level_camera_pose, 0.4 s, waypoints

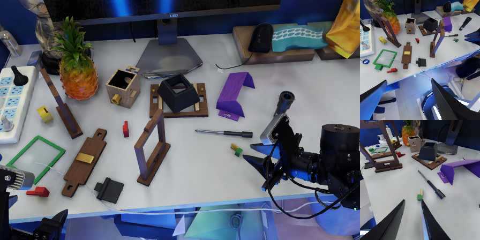R 163 553 326, -72 46 52, 61 6 79, 32. L -227 439 159, 19 64 74, 97 0 -24, 88. Camera 607, 0 80 61, 100 0 0
R541638331428546552561506579032 L443610290519564574597500476088

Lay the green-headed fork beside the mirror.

R543647333428539558563500578032
